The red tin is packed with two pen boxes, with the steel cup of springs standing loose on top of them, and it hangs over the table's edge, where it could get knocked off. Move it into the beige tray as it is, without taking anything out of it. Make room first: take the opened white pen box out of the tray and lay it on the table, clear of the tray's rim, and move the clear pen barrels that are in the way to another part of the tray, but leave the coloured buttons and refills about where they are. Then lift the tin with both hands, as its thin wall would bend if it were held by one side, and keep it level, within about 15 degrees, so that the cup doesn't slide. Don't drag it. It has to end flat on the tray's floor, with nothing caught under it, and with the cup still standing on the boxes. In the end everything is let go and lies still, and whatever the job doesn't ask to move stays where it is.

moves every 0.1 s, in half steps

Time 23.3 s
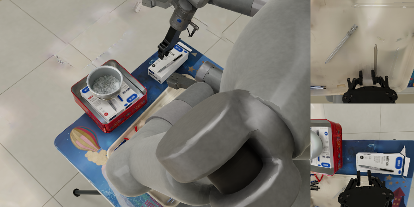C560 R507728421470595493562525574019e597651390 L539747364501600500563500578023e497652304

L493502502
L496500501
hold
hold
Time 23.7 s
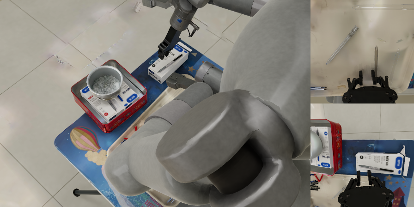C560 R507728421471595493562525574019e597651390 L538747364500600500563500578023e497652304

hold
L504500510
L507500518
L509500517
L507498513
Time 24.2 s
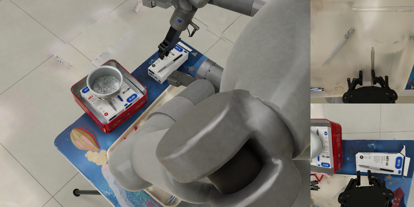C560 R507728421471595493562525574019e597651390 L539747366500600500563500578023e498651306

L507498513
L507498515
L506500514e502490521
L506500514e502490521
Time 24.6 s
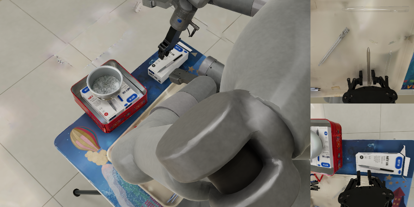C560 R507728421471595493562525574019e597651390 L541747368501600500562500578023e499651308

L502498516
L504498510
L504500504
hold
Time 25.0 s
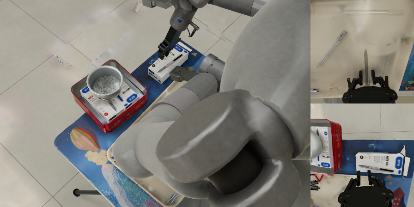C560 R507728421471595493562525574019e597651390 L541747370500600500562500578023e500650310

hold
hold
L503504500500498500500
L503510503500494500500
L503510503500494500500
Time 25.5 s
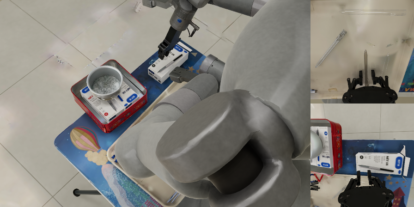C560 R507728421471595493562525574019e597651390 L541748371500600500561500579023e501650311

L501510501
L501512501500496500500
L501510501
L503506500
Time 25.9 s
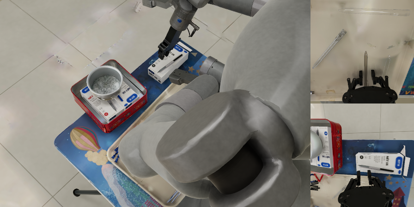C560 R507728421471595493562525574019e597651390 L542750371500600500559500581023e503650311

L500504500
L500504500
L500504500
L503504500
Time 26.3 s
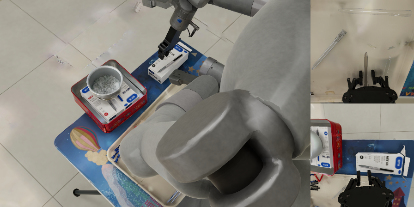C560 R507728421471595493562525574019e597651390 L541751371500600500559500581023e503650311

L501506499
L501506499
L500506500
L500500500
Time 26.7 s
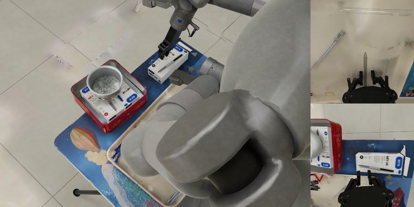C560 R507728421471595493562525574019e597651390 L542752371500600500559500581022e504650311

L500500500
hold
hold
L500502500500500500479
L500502500500500500479
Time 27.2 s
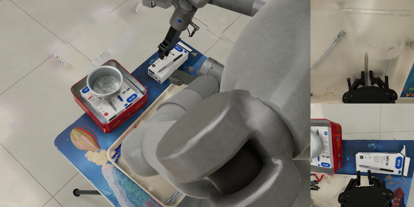C560 R507728421471595493562525574019e597651390 L542752371500600500559500581010e504650311

L501502499500500500488
L500500500500500500495
L500500500500500500495
L500500500500500500495
L494476494500506500495
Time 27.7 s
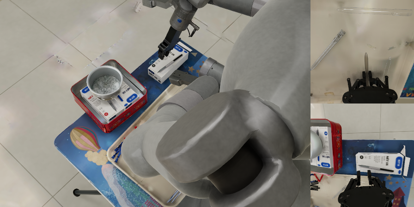C560 R507728421471595493562525574019e597651390 L542752371500600500559500581007e504650311

L487452487500512500495
L468464472501514499495
L454488456501514499495
L445500444499514501495
